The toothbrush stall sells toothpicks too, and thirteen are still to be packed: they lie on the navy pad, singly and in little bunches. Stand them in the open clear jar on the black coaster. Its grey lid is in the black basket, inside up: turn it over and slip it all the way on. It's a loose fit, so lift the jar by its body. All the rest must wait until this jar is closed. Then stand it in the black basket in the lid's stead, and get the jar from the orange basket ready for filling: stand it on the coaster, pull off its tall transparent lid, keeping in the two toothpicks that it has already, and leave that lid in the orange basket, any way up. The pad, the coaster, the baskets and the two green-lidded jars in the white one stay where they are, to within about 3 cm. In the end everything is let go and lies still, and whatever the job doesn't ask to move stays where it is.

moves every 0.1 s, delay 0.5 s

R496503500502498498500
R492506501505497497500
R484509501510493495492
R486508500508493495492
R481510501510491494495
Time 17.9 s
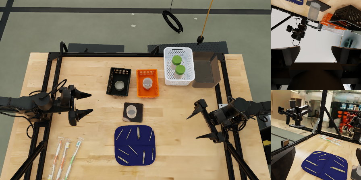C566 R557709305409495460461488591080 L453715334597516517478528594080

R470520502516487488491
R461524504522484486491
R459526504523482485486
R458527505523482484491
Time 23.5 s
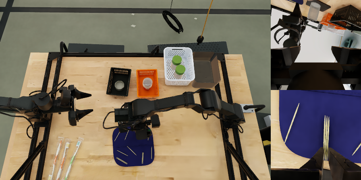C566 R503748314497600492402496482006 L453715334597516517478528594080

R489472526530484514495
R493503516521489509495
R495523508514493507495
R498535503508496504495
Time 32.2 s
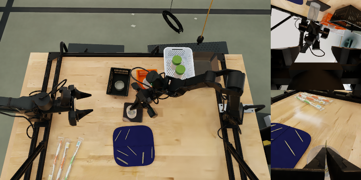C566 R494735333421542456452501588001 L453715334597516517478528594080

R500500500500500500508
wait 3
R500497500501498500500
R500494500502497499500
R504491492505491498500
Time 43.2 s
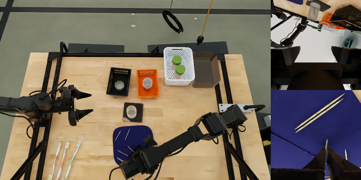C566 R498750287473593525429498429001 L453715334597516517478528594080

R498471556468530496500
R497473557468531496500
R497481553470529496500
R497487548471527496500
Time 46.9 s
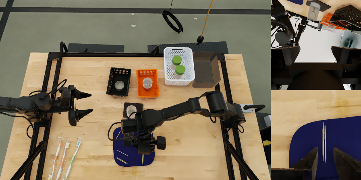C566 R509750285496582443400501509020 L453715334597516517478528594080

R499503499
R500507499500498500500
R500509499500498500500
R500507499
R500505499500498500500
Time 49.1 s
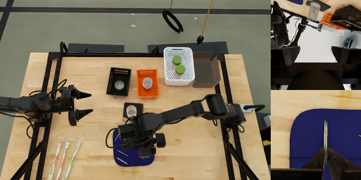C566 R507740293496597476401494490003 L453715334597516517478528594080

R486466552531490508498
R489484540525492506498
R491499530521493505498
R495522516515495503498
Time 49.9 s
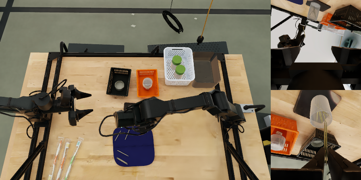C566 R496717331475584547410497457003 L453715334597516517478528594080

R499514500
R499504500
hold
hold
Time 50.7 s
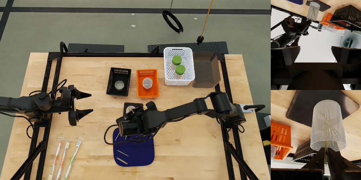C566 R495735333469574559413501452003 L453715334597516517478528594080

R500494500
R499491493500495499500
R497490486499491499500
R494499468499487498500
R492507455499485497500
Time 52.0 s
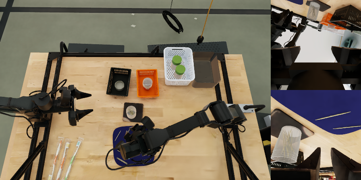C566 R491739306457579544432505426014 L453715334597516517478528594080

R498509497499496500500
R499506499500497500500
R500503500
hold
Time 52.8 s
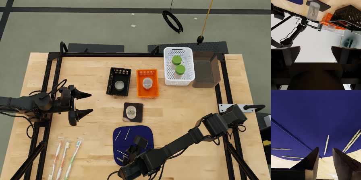C566 R487750285451582529456505410018 L453715334597516517478528594080

R499506500
R499508499
R499507499
R500505499
R500503500499500500482
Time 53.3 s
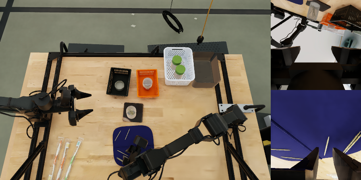C566 R487751285451582528456505410018 L453715334597516517478528594080

R500502500499500500482
R501502501500500499492
R501502502
R501502501
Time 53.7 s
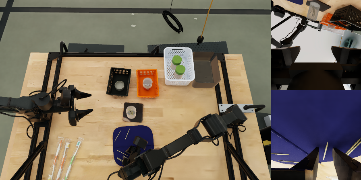C566 R487753284451582528456505410018 L453715334597516517478528594080

hold
hold
R500494501497503499500
R501488501494506498500
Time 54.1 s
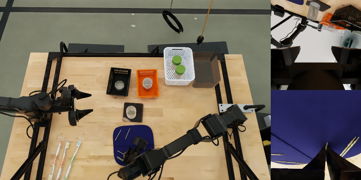C566 R487753284450582528457504410001 L453715334597516517478528594080

R501474504486513496500
R503462507479519495500
R503456520473525495500
R506461530471526493500
R507464541469528492500
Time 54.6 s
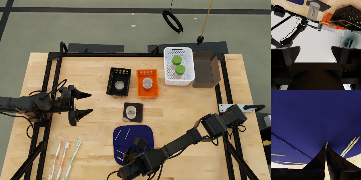C566 R487753284453584527454503411001 L453715334597516517478528594080

R508466546468529492500
R508470549468529492500
R508473549468529492500
R508476549468529492500
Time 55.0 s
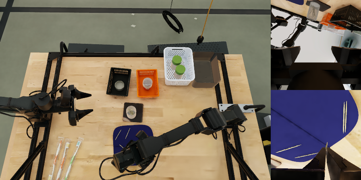C566 R488739290465593513430484430001 L453715334597516517478528594080

R508479548468530492500
R506488543470527492500
R505494538473525493500
R503510525478520495500
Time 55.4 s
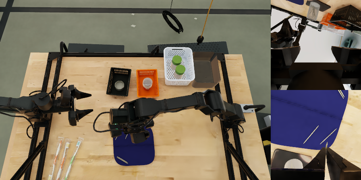C566 R491727309476596484407473476001 L453715334597516517478528594080

R501522515482516496500
R499528505488511498500
R499528502491508499500
R499521500495505499500
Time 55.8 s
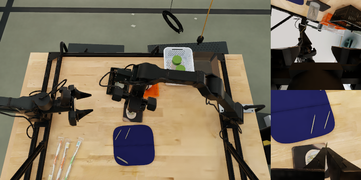C566 R494721330473584452406487530001 L453715334597516517478528594080

R499512499497503499500
R498504500
hold
R499498499
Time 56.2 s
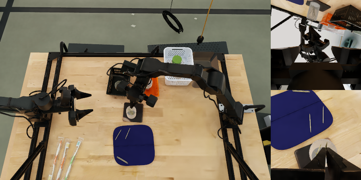C566 R495732334467575443413499549001 L453715334597516517478528594080

R499498499
R500498500
hold
hold
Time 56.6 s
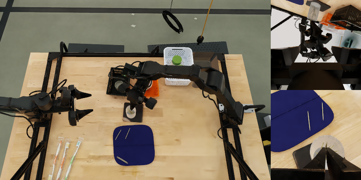C566 R495736334466574442414502552001 L453715334597516517478528594080

hold
hold
R500499500500500500514
R500499500500500500511
R500497500500500500508
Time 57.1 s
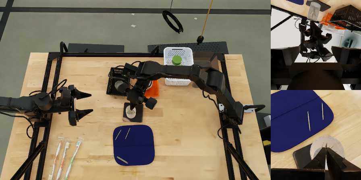C566 R495735334466574442414501552001 L453715334597516517478528594080

R500494500501500499500
R499490495504501497500
R498489491507502495500
R496497480512503493500
R495506473514503491500
R494519466516504489507
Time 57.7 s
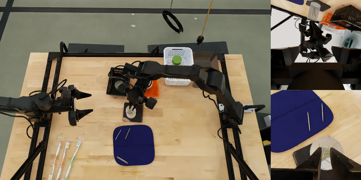C566 R495735334466574442414501552011 L453715334597516517478528594080

R493527463517504488507
R495533468516504489507
R495533474514503491500
R497527487510502493500
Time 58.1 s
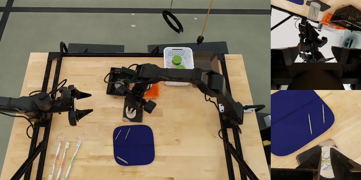C566 R494732328471583452416501554011 L453715334597516517478528594080

R498520494507502495500
R500512499504501497500
R500508500
R500503500
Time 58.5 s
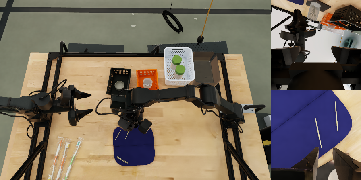C566 R492743315483595474418501558019 L453715334597516517478528594080

hold
hold
hold
hold
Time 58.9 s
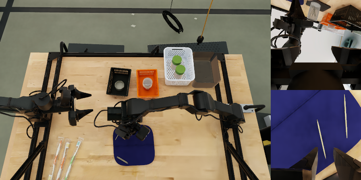C566 R491750312489598483419501559020 L453715334597516517478528594080

R500502500
R500504500
R500507500
R500509500501499499500
R500507500
R500505500
R500502500500499500480
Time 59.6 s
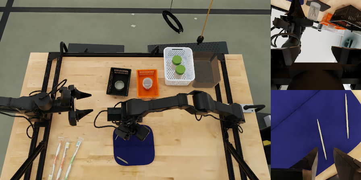C566 R491751312488598483419501559020 L453715334597516517478528594080

R500502500500499500480
R500502500500499500490
hold
hold
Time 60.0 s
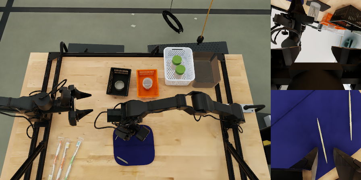C566 R491754312489598484419501559020 L453715334597516517478528594080

hold
hold
hold
hold
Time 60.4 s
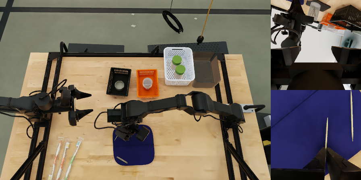C566 R491754312489598483418501558001 L453715334597516517478528594080

hold
R500496500503498501500
R501492500506496501500
R501481503513488502500
R500469507520482504500
R501460515526476505500
R502457520530474506500
R503454526534472504500
R505453529537472502500
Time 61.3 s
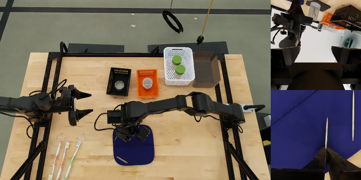C566 R492752312489599490414496551001 L453715334597516517478528594080

R505453531538474499500
R505455530537476497500
R504471525532481496500
R503487519528484496500
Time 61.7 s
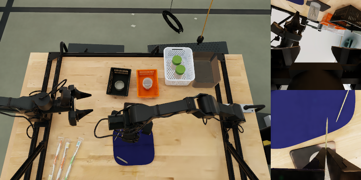C566 R492737318482596520404479517001 L453715334597516517478528594080

R501512511520490497500
R500528505513493499500
R500535501508495500500
R499535499506496500500
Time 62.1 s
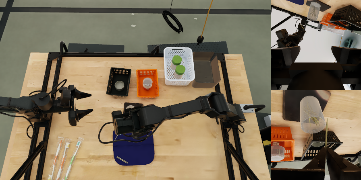C566 R493720330470578555406485470001 L453715334597516517478528594080

R499523499504498499500
R499515499502499500500
R499504499
hold
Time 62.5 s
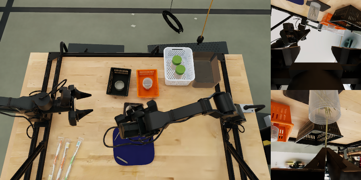C566 R494726334463563568411497455001 L453715334597516517478528594080

R500498499
hold
hold
hold
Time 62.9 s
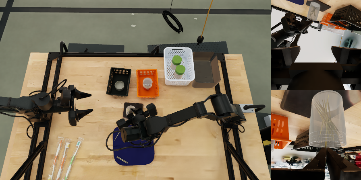C566 R494735334462560570412501452001 L453715334597516517478528594080

hold
hold
hold
R500500500500500500514
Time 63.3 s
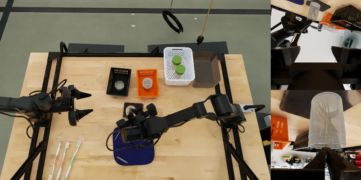C566 R494735334461560570413500452001 L453715334597516517478528594080

R500500500501500500511
R500497500500498499508
R500495500500497499500
R499492494499492497500
R498491488498488496500
R496497473497483495500
R495503459497480494500
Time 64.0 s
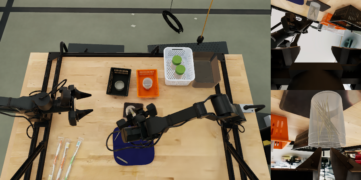C566 R494735334461560570413501451011 L453715334597516517478528594080

R493512444497477493507
R492516438497475492507
R492518435496474492508
R492517435496474492500
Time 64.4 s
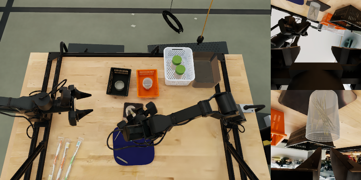C566 R493732331455563564420503441011 L453715334597516517478528594080

R492516437496475492506
R492517439497475493500
R494517451497478493500
R496517462497480494500
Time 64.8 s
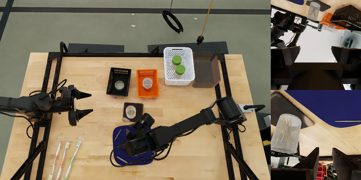C566 R491737309445571544443506418018 L453715334597516517478528594080

R497515479498485496500
R498514490499489497500
R500509497500494498500
R500507499499496498500
